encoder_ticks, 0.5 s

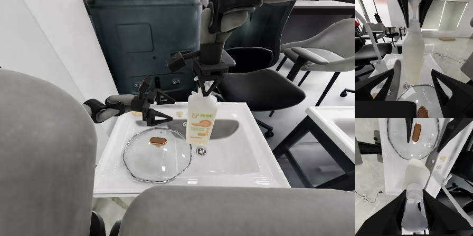R joints -110 35 -82 -107 33 47 -71, 417 -16 261, -1 0 -100, 98 21 -1, 36. L joints -49 68 -69 -101 60 -29 -63, 426 89 168, -7 -99 -15, -100 7 0, 89. Torso joints 560. Base. Camera 65 58 500, 69 2 -72, 2 -100 0
800,2448,1113,828,2423,2584,1235,36,1488,2826,1259,902,2730,1717,1328,89,560,0,0,2048

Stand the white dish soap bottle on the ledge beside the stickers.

800,2448,1113,828,2423,2584,1235,0,1488,2770,1243,871,2693,1742,1420,90,560,0,0,2048
